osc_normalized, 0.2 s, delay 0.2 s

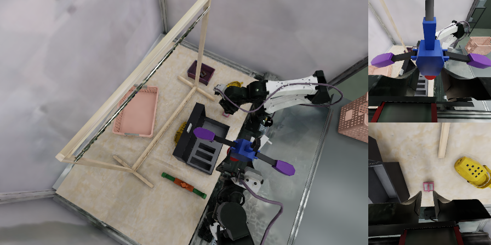R 170 -236 69, 43 2 -90, -6 -100 -5, 33. L 83 66 420, 7 -99 -7, -100 -7 0, 62. Camera 206 209 1007, 14 -27 -95, -89 -46 0

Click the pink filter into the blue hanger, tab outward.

[-0.001, -0.005, 0.001, 0.000, 0.010, -0.005, 0.23, 0.002, 0.000, 0.000, 0.000, 0.000, 0.000, 0.51]
